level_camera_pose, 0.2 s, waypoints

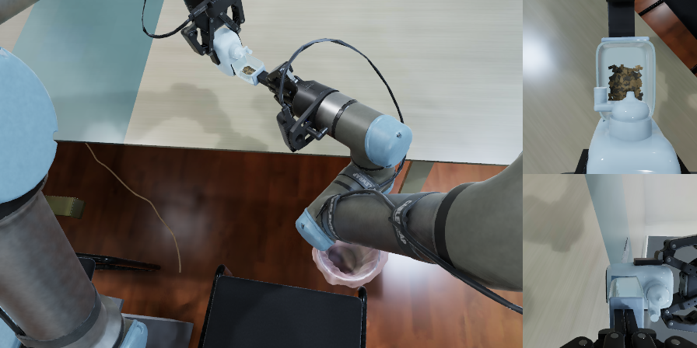R -44 614 485, -69 27 67, -19 -96 19, 4. L -126 615 563, 18 97 -18, -70 0 -71, 60. Camera 765, -8 91 40, 100 8 0
R489653371431527567481404519004 L468654391518597482430500429060

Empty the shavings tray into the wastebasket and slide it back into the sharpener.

R491652369431526567482403518000 L469654390519597482430500429021
